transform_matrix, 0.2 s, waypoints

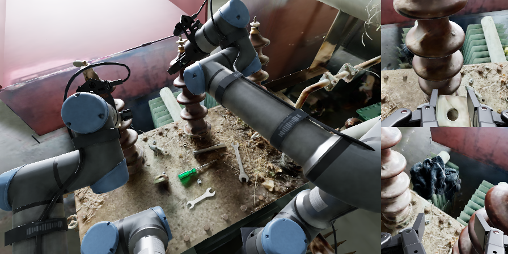R 538 51 455, 32 60 -73, 87 -50 -3, 61. L 324 251 403, 60 22 -77, 34 -94 0, 36. Camera -112 -13 903, 63 1 -78, -1 -100 -2
right matrix: 0.381 0.867 0.322 0.538 0.627 -0.498 0.599 0.051 0.680 -0.026 -0.733 0.455; gripper: 0.061
left matrix: 0.725 0.336 0.601 0.324 0.256 -0.942 0.218 0.251 0.639 -0.005 -0.769 0.403; gripper: 0.036

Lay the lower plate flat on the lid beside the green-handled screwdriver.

right matrix: 0.405 0.900 0.159 0.648 0.682 -0.413 0.604 0.020 0.609 -0.136 -0.781 0.515; gripper: 0.060
left matrix: 0.724 0.336 0.602 0.324 0.255 -0.942 0.218 0.251 0.641 -0.004 -0.768 0.403; gripper: 0.000
